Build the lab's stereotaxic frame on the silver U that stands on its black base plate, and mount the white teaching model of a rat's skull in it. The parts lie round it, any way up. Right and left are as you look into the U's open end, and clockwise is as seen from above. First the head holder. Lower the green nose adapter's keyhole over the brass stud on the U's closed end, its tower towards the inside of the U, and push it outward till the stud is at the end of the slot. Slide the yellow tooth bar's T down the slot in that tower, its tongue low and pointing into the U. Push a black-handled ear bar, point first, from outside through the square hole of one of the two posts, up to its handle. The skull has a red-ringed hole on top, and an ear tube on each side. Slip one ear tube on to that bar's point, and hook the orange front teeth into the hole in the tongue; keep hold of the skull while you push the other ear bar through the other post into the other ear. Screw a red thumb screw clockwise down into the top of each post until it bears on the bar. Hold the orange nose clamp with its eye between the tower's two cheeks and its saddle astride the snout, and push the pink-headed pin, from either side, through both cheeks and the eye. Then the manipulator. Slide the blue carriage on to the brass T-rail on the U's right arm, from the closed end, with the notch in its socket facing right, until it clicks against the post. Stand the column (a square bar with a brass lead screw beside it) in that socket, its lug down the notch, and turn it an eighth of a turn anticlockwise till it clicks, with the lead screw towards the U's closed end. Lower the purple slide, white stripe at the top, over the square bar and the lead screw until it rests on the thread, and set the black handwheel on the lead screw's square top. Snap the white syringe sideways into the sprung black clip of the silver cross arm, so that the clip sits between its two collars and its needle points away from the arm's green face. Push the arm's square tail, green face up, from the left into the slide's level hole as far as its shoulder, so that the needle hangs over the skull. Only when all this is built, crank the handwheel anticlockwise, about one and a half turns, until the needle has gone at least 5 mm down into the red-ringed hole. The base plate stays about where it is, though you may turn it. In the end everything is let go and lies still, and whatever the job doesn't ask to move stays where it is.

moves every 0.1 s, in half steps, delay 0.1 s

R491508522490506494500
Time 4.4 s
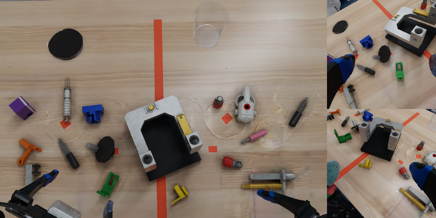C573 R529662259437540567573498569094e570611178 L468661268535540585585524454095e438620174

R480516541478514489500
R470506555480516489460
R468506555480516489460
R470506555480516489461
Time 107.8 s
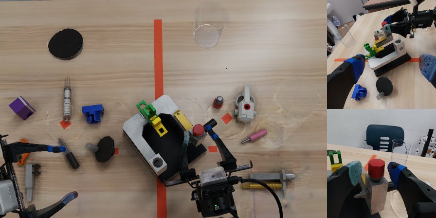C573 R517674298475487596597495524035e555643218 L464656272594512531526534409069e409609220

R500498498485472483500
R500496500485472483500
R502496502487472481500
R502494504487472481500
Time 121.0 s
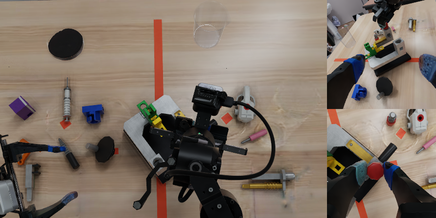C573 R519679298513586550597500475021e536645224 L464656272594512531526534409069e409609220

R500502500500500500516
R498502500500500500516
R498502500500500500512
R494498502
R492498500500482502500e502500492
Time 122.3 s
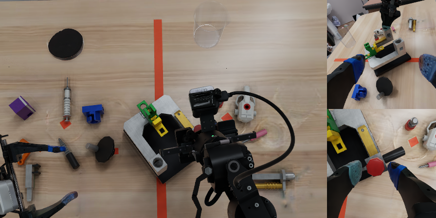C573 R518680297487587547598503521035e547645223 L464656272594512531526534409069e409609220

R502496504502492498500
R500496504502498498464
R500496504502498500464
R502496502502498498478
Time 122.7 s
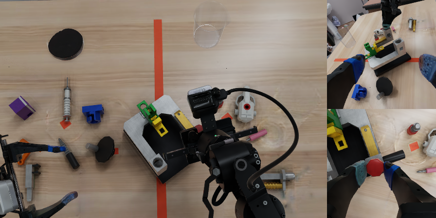C573 R517680297484587547596503528021e550644224 L464656272594512531526534409069e409609220

R502496502500498498479
R504498502500500500479
R504496504
hold
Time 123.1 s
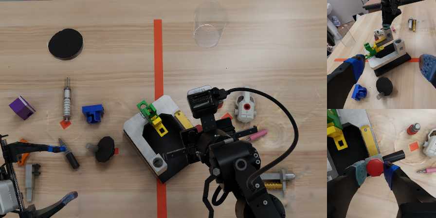C573 R517680297484587547596502528021e550644224 L464656272594512531526534409069e409609220

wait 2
R502498502500514500490
R502498502500526500490
R500500500500500500490
R500500500500500500490
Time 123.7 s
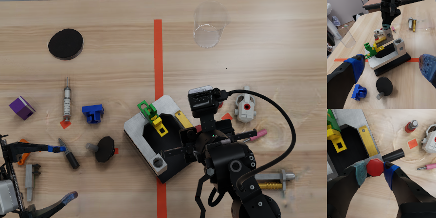C573 R518680297487587547597502523021e549644224 L464656272594512531526534409069e409609220

hold
R500500500500506500490
hold
hold
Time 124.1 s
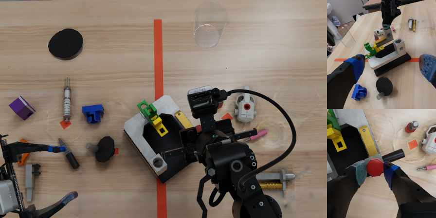C573 R518680297487587547597502524021e549644224 L464656272594512531526534409069e409609220

R498502498500504500518
R498502498498504502518
R496502498498500502514
R492504496
R495488486
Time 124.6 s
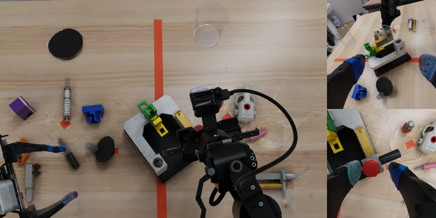C573 R519680298489587548598500521038e549644224 L464656272594512531526534409069e409609220

R499474478
R501466476498500502500
R507468474
R519452473506506500500e533494487
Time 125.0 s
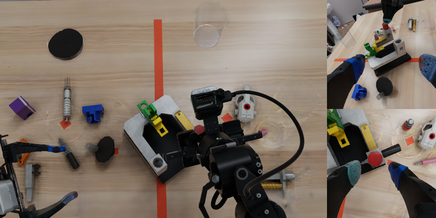C573 R519674294488587547598502522038e551644223 L464656272594512531526534409069e409609220

R533436467512510501500e543490478
R547468480518514501520
R550506496522518503520
R554546504518518501511
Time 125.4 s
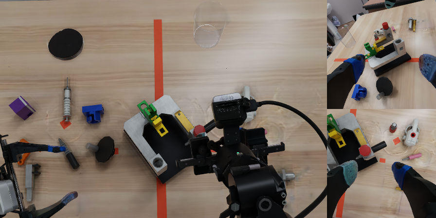C573 R526664292492580559599500513051e556643218 L464656272594512531526534409069e409609220

R546560510516516501500
R538564506510514502500
R534566510508514502500
R531568515510514502500
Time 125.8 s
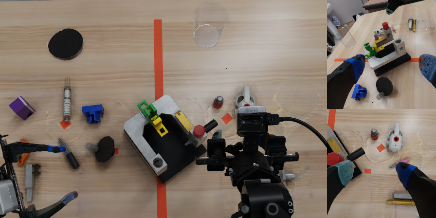C573 R536673295500571571600499501057e558641209 L464656272594512531526534409069e409609220

R527572513510512504500
R522570511506512504500
R518564509504510504500
R510552508504508504500
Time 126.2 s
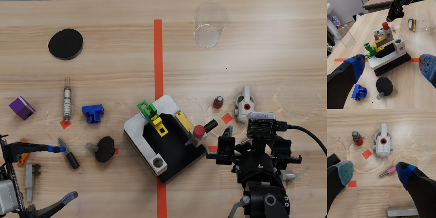C573 R543684299506564577600500493057e555642207 L464656272594512531526534409069e409609220

R508542508504506504500
R502534506502504504500
R500528506
R494524506
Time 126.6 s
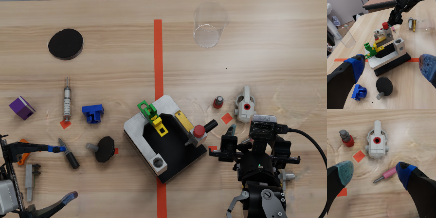C573 R546690302509561579599499489057e553643209 L464656272594512531526534409069e409609220

R494520508
R494520506500502506500
R494518506500502506500
R492520504
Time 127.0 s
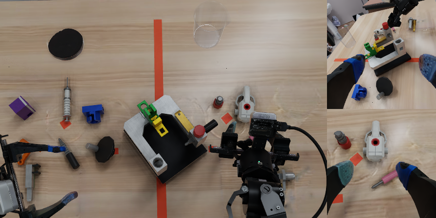C573 R547693304509560579599500489057e552643211 L464656272594512531526534409069e409609220

R492516504
R490512500
R490508498
R490506498
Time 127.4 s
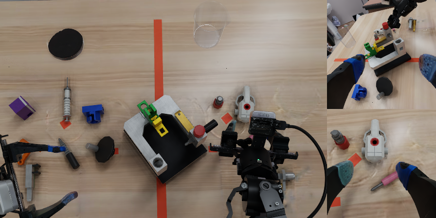C573 R547695305509561579599500488057e551644213 L464656272594512531526534409069e409609220

R490506498
R492504498
R496502498
hold
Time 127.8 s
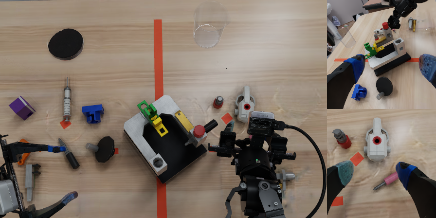C573 R546695305508561579599502488057e551644213 L464656272594512531526534409069e409609220

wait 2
R500514508500498500500
R501522514502496500500
R503520512
R503516512
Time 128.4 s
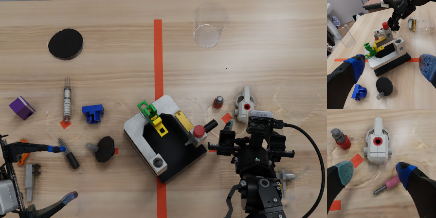C573 R546698306507560579599502490057e550644215 L464656272594512531526534409069e409609220

R499514514
R499512514
R500508506
R500506506
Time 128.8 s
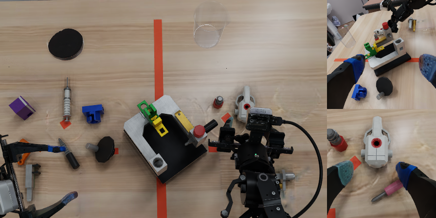C573 R547700308507560579599502490057e550644218 L464656272594512531526534409069e409609220

R500508510
R499510512
R502508510
R500504504498498500460
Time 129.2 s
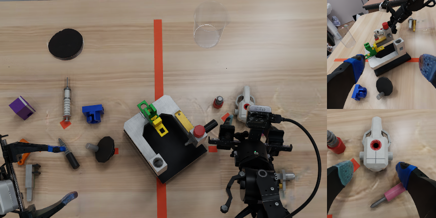C573 R547702310507560579599502489057e549645220 L464656272594512531526534409069e409609220

R500502502498498500460
R502500502500500498460
R502498502500500498469
R502500500500500498469
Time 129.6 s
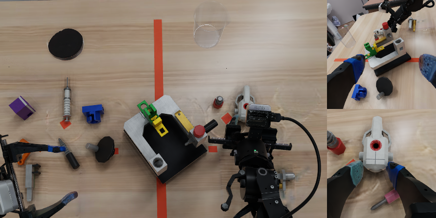C573 R547702311507561579599502490032e549645220 L464656272594512531526534409069e409609220

R502500500500500500469
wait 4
R488458495502492498490
R476414493504484498490
R464388488510474496490
R459386482512470497490
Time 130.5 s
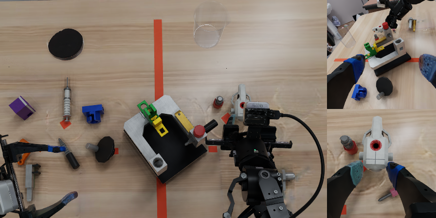C573 R543693309501561579600502497032e552644216 L464656272594512531526534409069e409609220

R449394472510466498490
R445396470508466498490
R442402463508466498490
R438406457508464500490
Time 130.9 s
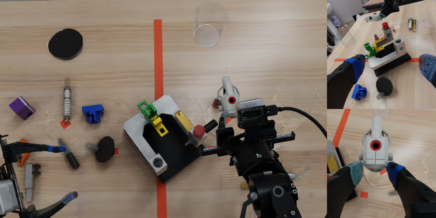C573 R532672304484556581598500519032e560641210 L464656272594512531526534409069e409609220

R440438451506464502490
R442464451504468502490
R456486458502476500490
R462510460502478502490
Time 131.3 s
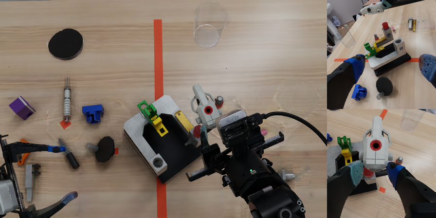C573 R520661296465554577591500541032e565638207 L464656272594512531526534409069e409609220

R462534460502476502490
R462546456498476500490
R474554463498482500490
R481552473500488500490
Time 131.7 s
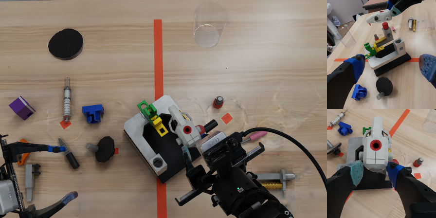C573 R512666289452551571584502555032e566636204 L464656272594512531526534409069e409609220

R487552477498492500490
R487540481498492500490
R489530485498494502490
R490524494
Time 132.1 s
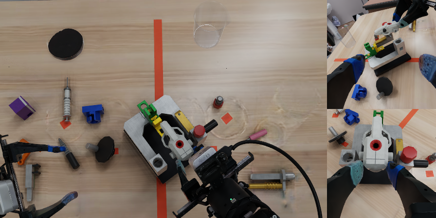C573 R509675285448552568580501560032e566636204 L464656272594512531526534409069e409609220

R492520498
R492516500
R492512502502498502490
R492510502
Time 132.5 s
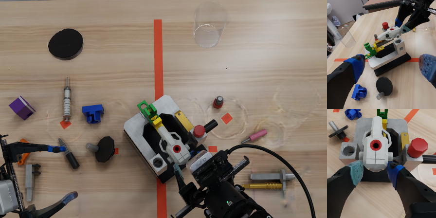C573 R508680284447552567579502561032e565637204 L464656272594512531526534409069e409609220

R494512502
R492510502
R494504502
R496498502
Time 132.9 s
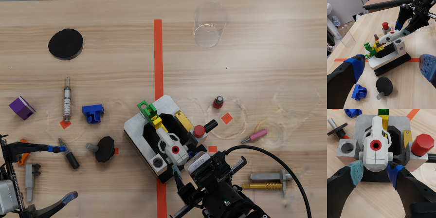C573 R508682284447552567579502561032e564637204 L464656272594512531526534409069e409609220

R496496502
R496496502
R496496502
R496496502
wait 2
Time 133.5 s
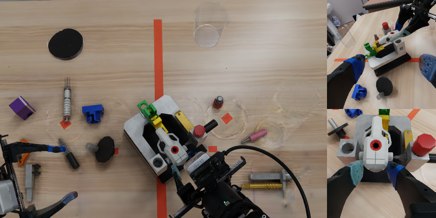C573 R507682284447552567579502561032e564638204 L464656272594512531526534409069e409609220

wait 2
R500506502
R498512502
R498514502
R498514500
R498512502
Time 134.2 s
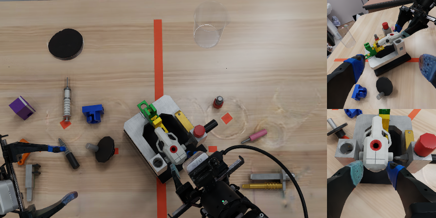C573 R507684285447551567579502561032e563638205 L464656272594512531526534409069e409609220

R498514502
R498508502
hold
hold
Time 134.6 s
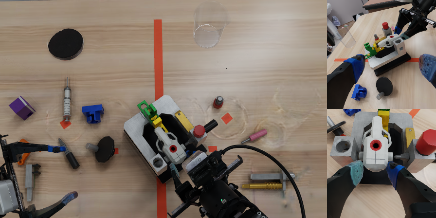C573 R507685285447551567579502561032e562639206 L464656272594512531526534409069e409609220

hold
R506500502
R512500505
R514502507
R512502505
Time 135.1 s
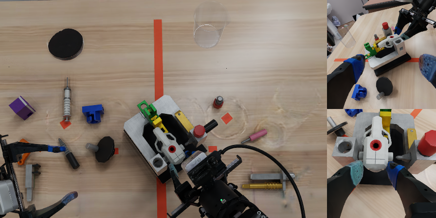C573 R506685285446551567579503562032e562639206 L464656272594512531526534409069e409609220

R516502507
R516502507
R514502505
R512502503
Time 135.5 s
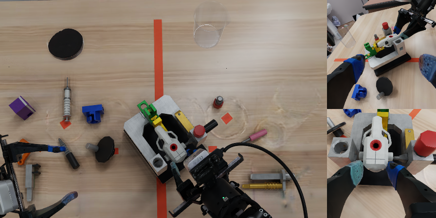C573 R507685286445551567579503562032e562639206 L464656272594512531526534409069e409609220

R510502500
R510502500
R510502502
R508502500
R504502500
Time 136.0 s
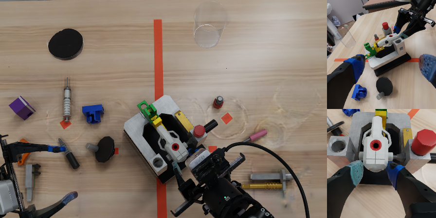C573 R508685286446551567579503562032e563639206 L464656272594512531526534409069e409609220

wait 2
R502500500496504496490
R500502500492506494490
R502502500492506494490
R502500502492508496490
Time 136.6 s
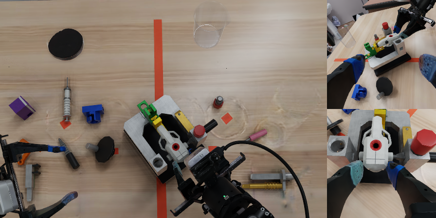C573 R508685286448554566579502561032e563639207 L464656272594512531526534409069e409609220

R502500502492504494490
R504502502490500492490
R504500502490498492490
R502498502492498492490
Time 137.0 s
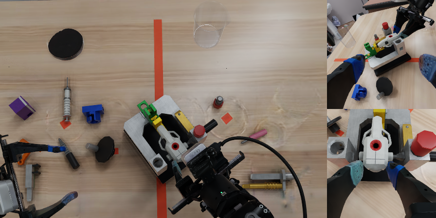C573 R508685286450560563580503560032e562639207 L464656272594512531526534409069e409609220

R500500500496500494490
R500504498498504496490
R500504500498506496490
R502502500498506498490
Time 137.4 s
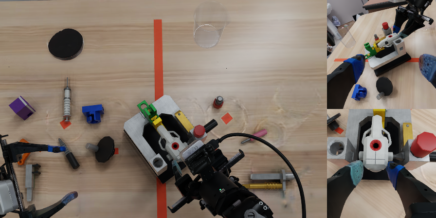C573 R508685286452563562580502560032e562639208 L464656272594512531526534409069e409609220

R502502502498506498490
R502502502498508498490
R504502502496506496490
R504500502494502494490
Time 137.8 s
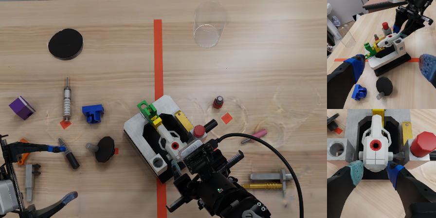C573 R508685286454564562581502558031e561640208 L464656272594512531526534409069e409609220

R504500502492500494490
R502500502492500494490
R502500502492498494490
R502500502494500494490
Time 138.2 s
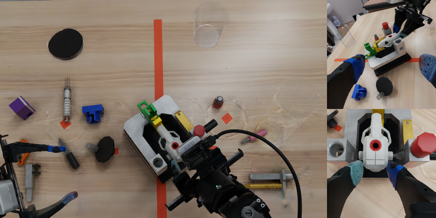C573 R508686286456568558581503558032e561640209 L464656272594512531526534409069e409609220

R500498502494500494490
R502500502494500494490
hold
hold
